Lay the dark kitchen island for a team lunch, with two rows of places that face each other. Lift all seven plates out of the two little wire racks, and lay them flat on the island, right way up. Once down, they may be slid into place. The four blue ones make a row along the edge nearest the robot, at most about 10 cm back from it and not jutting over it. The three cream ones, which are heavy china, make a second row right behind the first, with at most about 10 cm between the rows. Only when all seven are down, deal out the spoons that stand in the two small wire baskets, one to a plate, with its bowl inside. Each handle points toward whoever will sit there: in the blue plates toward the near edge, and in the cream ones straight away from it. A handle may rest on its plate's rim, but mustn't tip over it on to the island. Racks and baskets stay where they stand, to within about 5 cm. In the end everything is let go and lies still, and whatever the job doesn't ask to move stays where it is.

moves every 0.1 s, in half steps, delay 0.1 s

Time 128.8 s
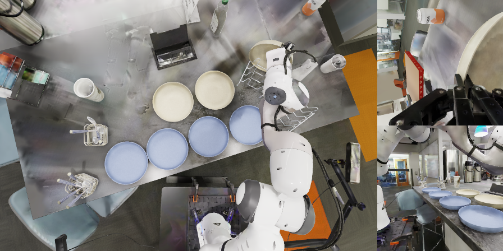C584 R614692362540547578479588458007e568638207

R490448503513500494493
R491422507511498494493
R494396511510498497493
R499372508510498497493
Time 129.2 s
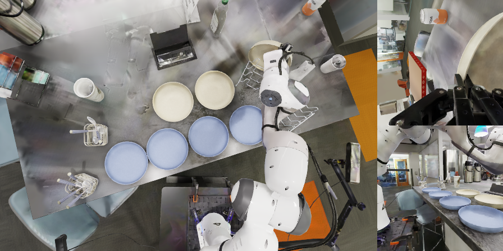C584 R612691361541545579480589460007e565637207

R505354507510500497493
R510348502510502497493
R510342500508502497493
R508340499506504499493
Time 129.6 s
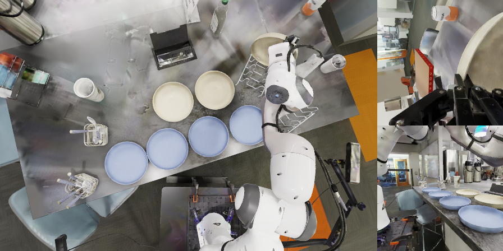C584 R612677363540543581481590461007e566633204

R476364486500512510493
R445386472497520519493
R399424451492528528493
R368452433491532534493
